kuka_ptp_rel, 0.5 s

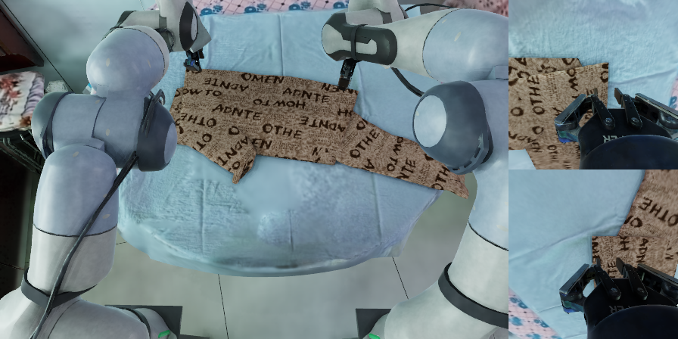R joints -5 41 14 -87 -10 127 -60, 705 -230 83, 0 2 -100, -95 31 1, 42. L joints -13 53 10 -69 -13 132 97, 799 218 72, 18 -4 -98, 98 -12 18, 43. Camera -5 -4 933, 44 4 -90, 2 -100 -4

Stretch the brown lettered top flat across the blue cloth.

R: PTP_REL {A1 0.29, A2 2.35, A3 -0.13, A4 2.08, A5 -0.49, A6 0.14, A7 -0.30}
R: GRIP(41.7)
L: PTP_REL {A1 0.62, A2 2.51, A3 -0.52, A4 2.52, A5 -0.08, A6 0.09, A7 0.29}
L: GRIP(42.4)
